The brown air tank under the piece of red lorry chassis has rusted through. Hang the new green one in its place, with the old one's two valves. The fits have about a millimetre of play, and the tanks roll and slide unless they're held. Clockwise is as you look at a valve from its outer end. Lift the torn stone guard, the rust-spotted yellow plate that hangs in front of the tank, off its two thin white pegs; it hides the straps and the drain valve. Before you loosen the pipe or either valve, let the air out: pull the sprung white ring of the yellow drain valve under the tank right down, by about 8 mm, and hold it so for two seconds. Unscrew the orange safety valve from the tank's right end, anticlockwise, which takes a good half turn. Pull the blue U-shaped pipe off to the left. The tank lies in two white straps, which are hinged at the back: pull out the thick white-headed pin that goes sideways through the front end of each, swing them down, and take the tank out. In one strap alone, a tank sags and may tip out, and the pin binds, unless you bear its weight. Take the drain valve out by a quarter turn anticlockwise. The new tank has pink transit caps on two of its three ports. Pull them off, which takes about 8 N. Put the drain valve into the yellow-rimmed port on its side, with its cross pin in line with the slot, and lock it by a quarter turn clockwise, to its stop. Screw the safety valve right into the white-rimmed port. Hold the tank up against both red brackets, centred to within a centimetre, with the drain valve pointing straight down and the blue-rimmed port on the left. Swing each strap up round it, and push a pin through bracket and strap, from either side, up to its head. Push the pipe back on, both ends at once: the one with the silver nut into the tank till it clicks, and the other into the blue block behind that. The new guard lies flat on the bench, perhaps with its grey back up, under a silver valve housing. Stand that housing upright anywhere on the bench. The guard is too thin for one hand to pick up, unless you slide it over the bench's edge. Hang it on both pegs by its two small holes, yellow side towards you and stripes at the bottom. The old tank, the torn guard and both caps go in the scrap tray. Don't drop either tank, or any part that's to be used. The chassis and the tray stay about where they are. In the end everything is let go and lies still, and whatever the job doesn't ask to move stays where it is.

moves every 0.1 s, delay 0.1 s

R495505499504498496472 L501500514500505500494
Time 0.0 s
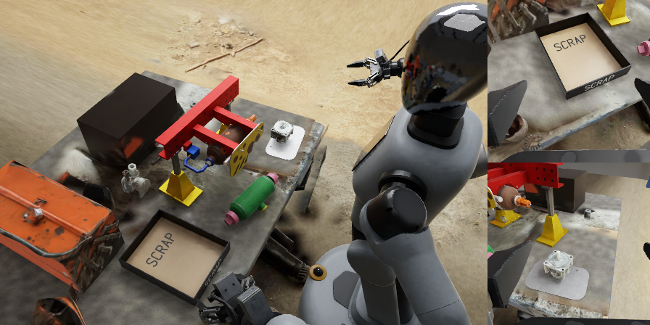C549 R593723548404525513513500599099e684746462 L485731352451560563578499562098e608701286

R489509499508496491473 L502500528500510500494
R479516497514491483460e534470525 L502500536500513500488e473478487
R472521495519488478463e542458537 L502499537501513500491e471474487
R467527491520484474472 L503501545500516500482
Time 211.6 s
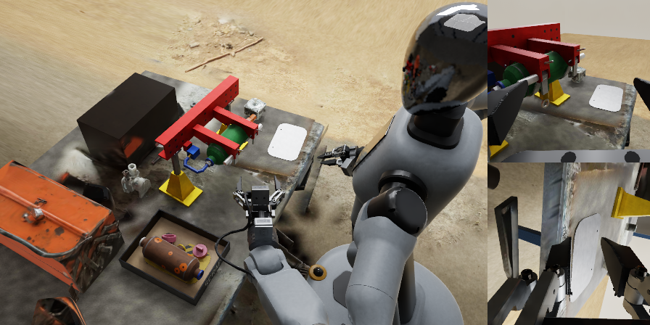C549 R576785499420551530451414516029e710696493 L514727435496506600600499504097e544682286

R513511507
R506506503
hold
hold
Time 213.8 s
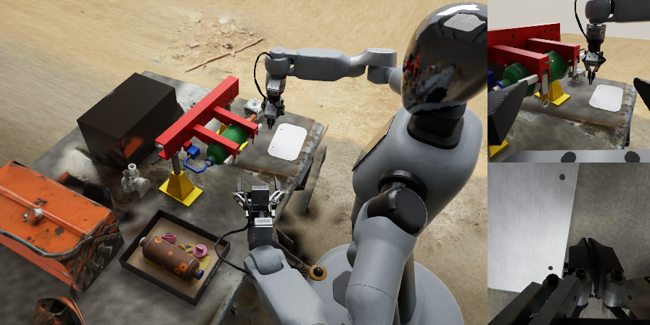C549 R530790545496599489403498523004e622709539 L514727435496506600600499504097e544682286

R503502501
R502501501
R502501501
R502501500
R502501500
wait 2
R501509500
R501516499501499500500
R502520498
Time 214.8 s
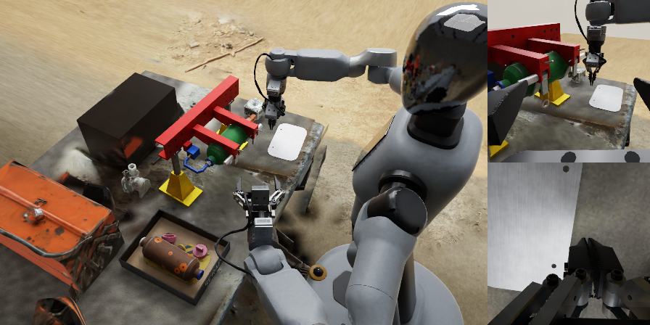C549 R532792546497599490403499523004e622709539 L514727435496506600600499504097e544682286

R501518498e496492503
R500513499e495487505
R502508504
R500506503
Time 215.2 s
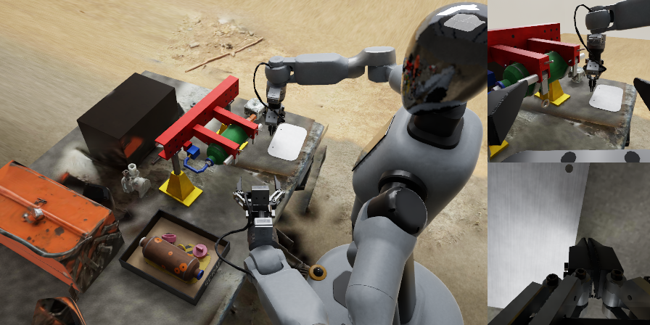C549 R532799545497599490402499522004e621707539 L514727435496506600600499504097e544682286

R499507501
R499504500e496493502
R500503499e497493502
R502503500
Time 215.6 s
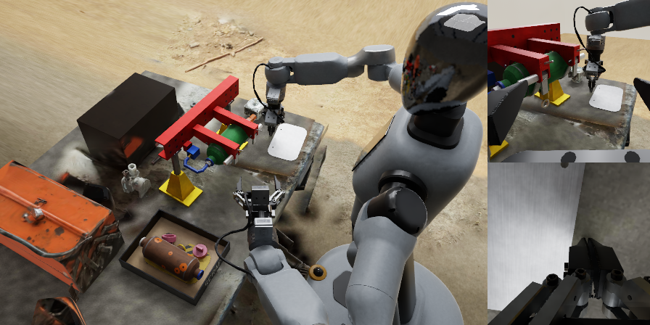C549 R531800545496599490403499522004e621706540 L514727435496506600600499504097e544682286

R502503500
R502503500
R502503500
R502503500
R502503500
R502503500
R502503500
R502503500
R502503500
R502503500
R507503498
R511503496
R516503493
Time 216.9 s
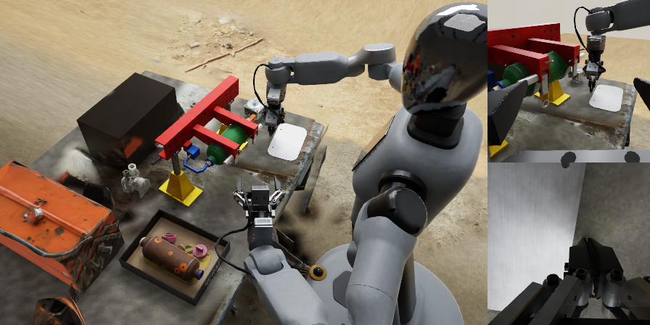C549 R532800545496599490403498522004e622705540 L514727435496506600600499504097e544682286

R518504492e512490505
R519504491e513488505
R500500500500500500500
R500500500
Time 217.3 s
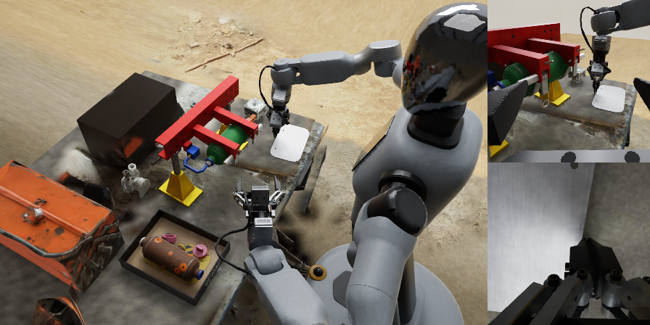C549 R536800543495599490403498523003e626703541 L514727435496506600600499504097e544682286

R498500501
hold
hold
hold
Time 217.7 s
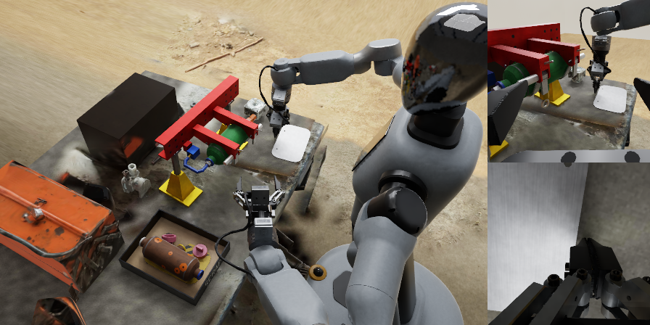C549 R536800543495599490403498523003e626702542 L514727435496506600600499504097e544682286

R503501499
R505501498
R509501496
R511501494
R513501493e510490503
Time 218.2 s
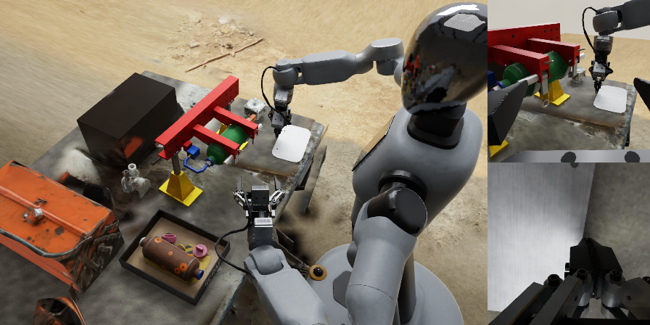C549 R538800543495599490403497523003e628701542 L514727435496506600600499504097e544682286

R513501493e510489504
R515501494
R514501493
R513501492
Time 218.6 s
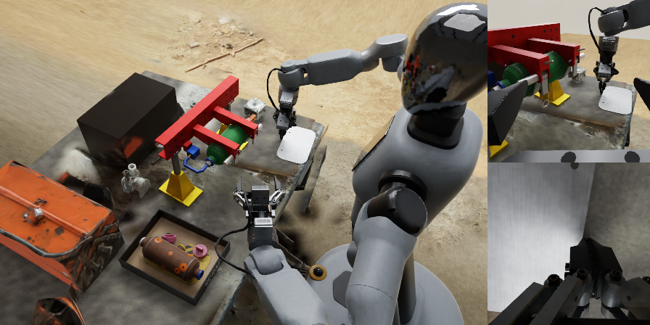C549 R543800541495599490403497523003e632698543 L514727435496506600600499504097e544682286

R512501493
R509501495
R508501496
R507501496e504493502
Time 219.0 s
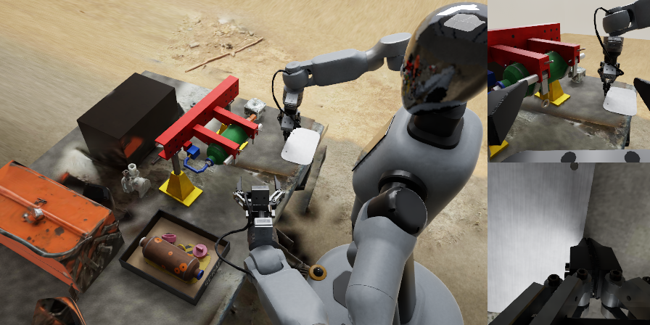C549 R546800539495599490403497523003e636697543 L514727435496506600600499504097e544682286

R507501496e504492502
R507501497
R507501497
R507501497
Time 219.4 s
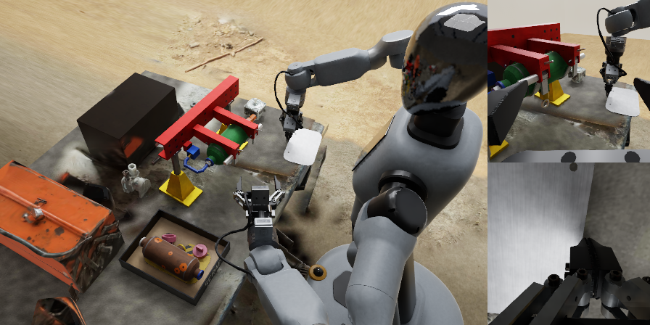C549 R548800538495599490403497523003e637695544 L514727435496506600600499504097e544682286

R506501496
R505501497
R503501498
R502501499
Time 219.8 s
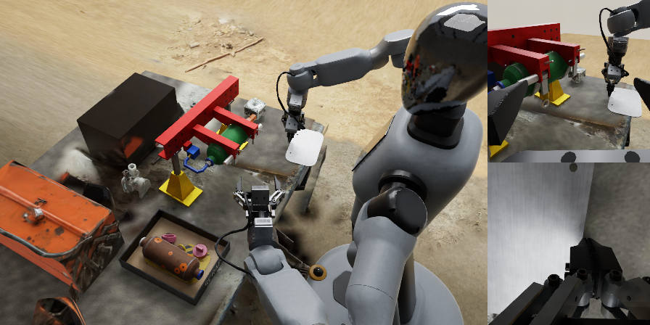C549 R550800537495599490403497523003e639695544 L514727435496506600600499504097e544682286

R501501499
R501501499
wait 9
R501492500
R500483500
R503472497503501506500
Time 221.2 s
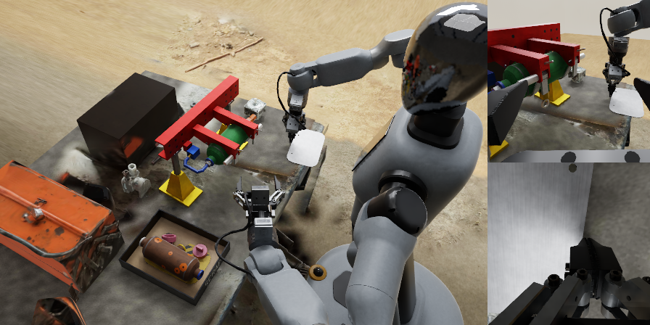C549 R552799536497599489403499523003e641694543 L514727435496506600600499504097e544682286

R506465494505502512500
R519473485507502518527
R525483477509502522527
R534490470509502522520
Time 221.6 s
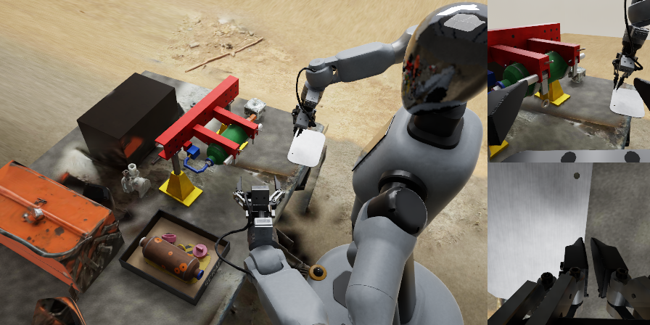C549 R557789534477597498406479527017e657686541 L514727435496506600600499504097e544682286

R531491467509502522505
R531496466509502521500
R529499463508502521500
R527504461507502521500
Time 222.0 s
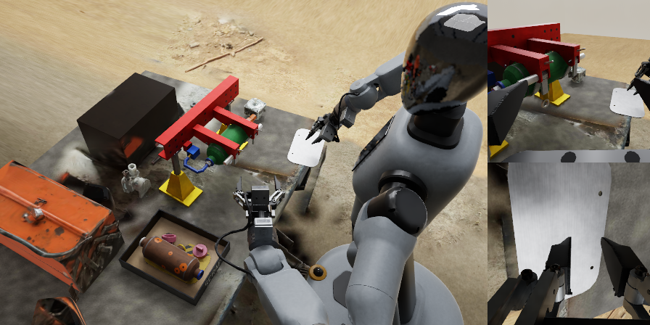C549 R568787524448584514420446525029e678672533 L514727435496506600600499504097e544682286

R527508460507502521500
R527511461507503520500
R527512461507503519500
R521511470506502514500
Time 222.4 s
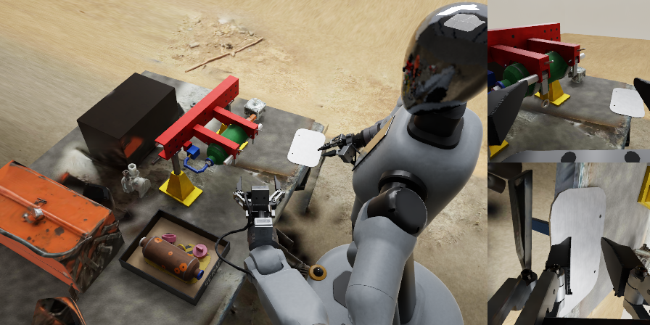C549 R577788510425561525443420520029e677673534 L514727435496506600600499504097e544682286

R516510478504501510500
R506504493503501506500
R500501499503501502500
R495496504503501501500
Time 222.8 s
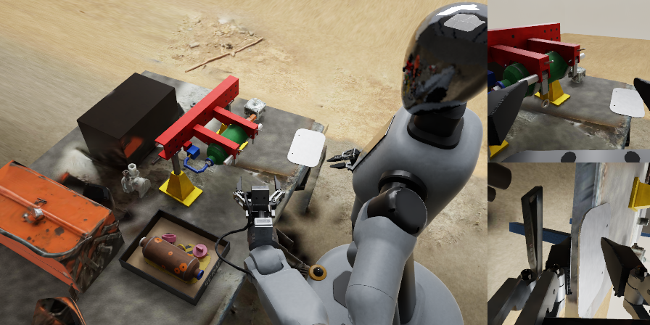C549 R584792502419551528452414519029e671685536 L514727435496506600600499504097e544682286

R495496503
R495496503
R495495502
R495496502
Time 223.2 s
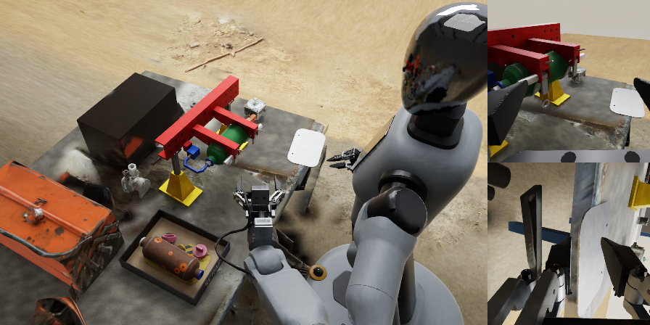C549 R583792502419551528452414518029e673685536 L514727435496506600600499504097e544682286

R495496502e495500503
R495495503e493500504
R495495502e492499504
R495495502e492499504
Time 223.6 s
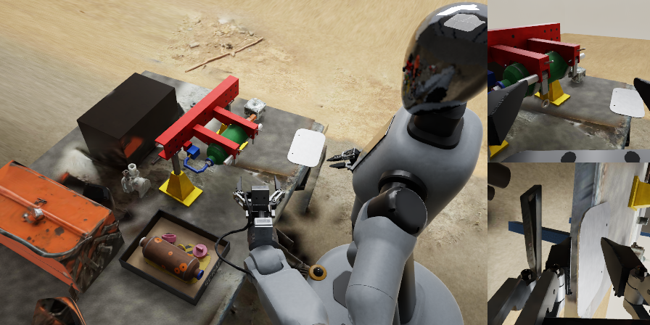C549 R583791502419551528453414518029e673686535 L514727435496506600600499504097e544682286

R496497501e492499504
R497497501e492499504
R498498501e492499504
R498498500e492499504
Re492499504
Re492499504
Re492499504
R498502501502500505500
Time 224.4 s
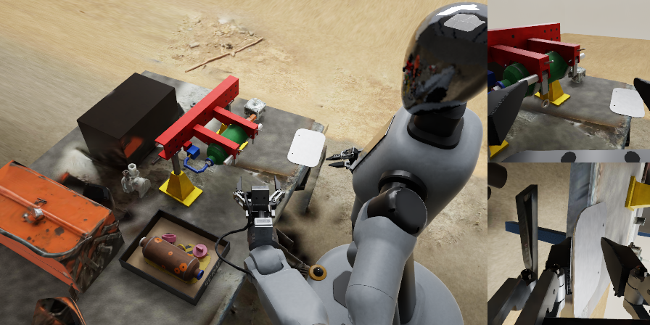C549 R582791503418550528453413518029e673687535 L514727435496506600600499504097e544682286

R496505502504500510500
R497514501505500514500
R496517502507500518500
R496519503508499520500
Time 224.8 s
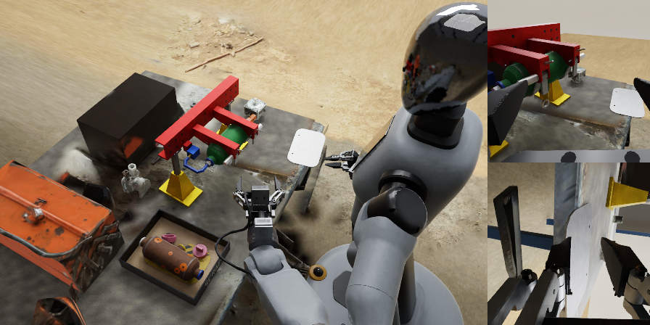C549 R579791503410532531470405512029e672697533 L514727435496506600600499504097e544682286

R496519505508499520500
R493517507507500516500e504545474
R490515507506500512500e507536474
R487509510503501506500
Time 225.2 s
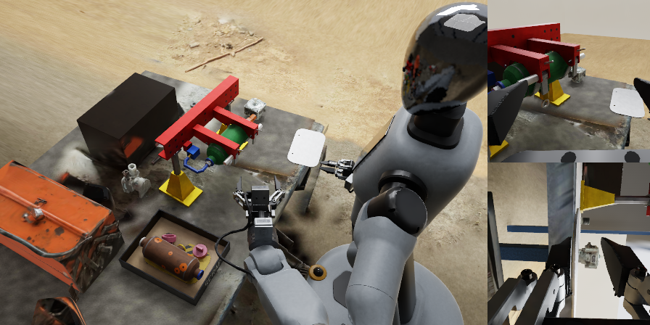C549 R575796504405504531497400502029e671716526 L514727435496506600600499504097e544682286

R483505510
R482500507
R482499506e505505493
R490500502500500501471e508504492
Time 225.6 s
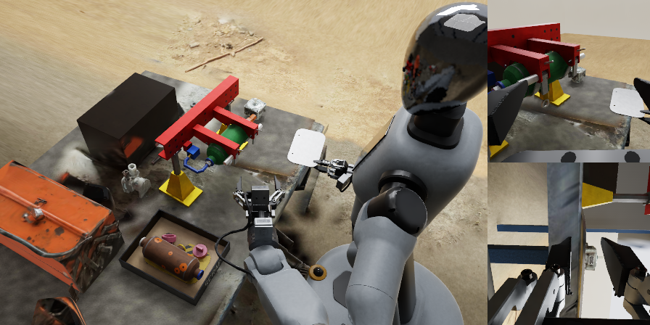C549 R569798507405500531500400500029e670721523 L514727435496506600600499504097e544682286

R499501502500501501471
R502503499499500500480
hold
hold
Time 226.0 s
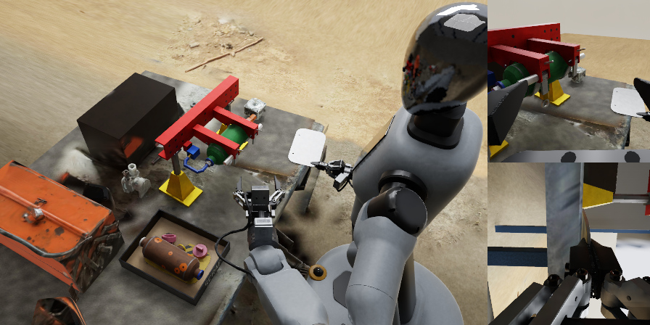C549 R567798508405499532501400500003e672722521 L514727435496506600600499504097e544682286

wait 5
R500490500
R500480500
R499468500502500499498
R498462498504499499498e514473508
